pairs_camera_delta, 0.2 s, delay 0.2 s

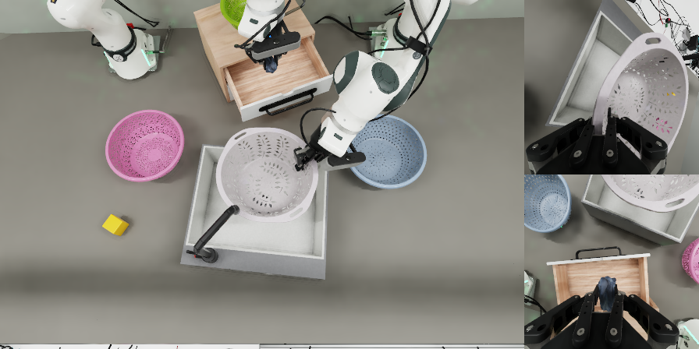R 24 -331 921, 7 33 94, -95 30 -3, 34. L 112 -25 893, -39 49 78, -85 13 -50, 16. Camera 1026, -4 -34 -94

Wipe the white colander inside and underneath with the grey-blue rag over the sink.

R: position x=-34 y=+10 z=-42 rotation rx=+3.8 ry=+10.3 rz=+12.2 grip=-33 | L: position x=-10 y=-83 z=-8 rotation rx=-2.4 ry=+7.2 rz=-4.5 grip=-15
